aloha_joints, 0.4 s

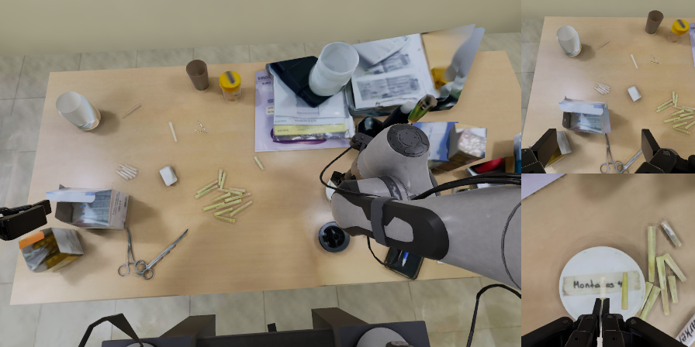R joints -2 6 7 -152 0 158 32, 422 -265 47, -1 1 -100, -46 -89 0, 4. L joints 5 -65 7 -162 2 126 8, 347 364 388, 49 -1 -87, 0 -100 1, 88. Camera 235 -11 839, 31 -2 -95, -6 -100 0
[0.087, -1.129, 0.123, -2.827, 0.028, 2.206, 0.134, 1.00, -0.038, 0.112, 0.123, -2.646, -0.007, 2.752, 0.560, 0.05]

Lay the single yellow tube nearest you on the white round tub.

[0.087, -1.129, 0.123, -2.827, 0.028, 2.206, 0.134, 1.00, -0.038, 0.162, 0.109, -2.610, -0.044, 2.764, 0.564, 0.00]
